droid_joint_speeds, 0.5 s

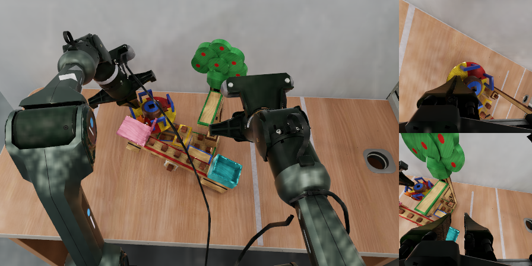R joints 10 61 -48 -3 43 3, 282 -104 202, 63 11 -77, 17 -99 0, 25. L joints 9 107 -81 -19 58 -2, 409 164 101, 25 -24 -94, 31 -90 31, 0. Camera -112 -31 712, 58 3 -81, 6 -100 0

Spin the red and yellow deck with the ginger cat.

[0.00, 0.00, 0.00, 0.00, 0.00, 0.00, 0.75, 0.02, -0.10, 0.15, -0.02, -0.05, 0.04, 1.00]
